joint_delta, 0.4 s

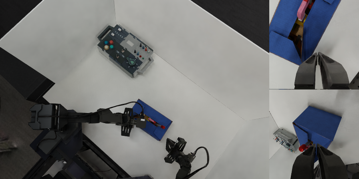R joints -10 -9 51 55 46 25, 296 -214 169, 31 55 -77, -88 -14 -46, 0. L joints -49 1 33 -7 36 14, 241 -4 156, 17 -30 -94, -86 -51 0, 0. Camera 205 -39 1269, 17 13 -98, 64 -77 1

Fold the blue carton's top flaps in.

L503499505507497488500
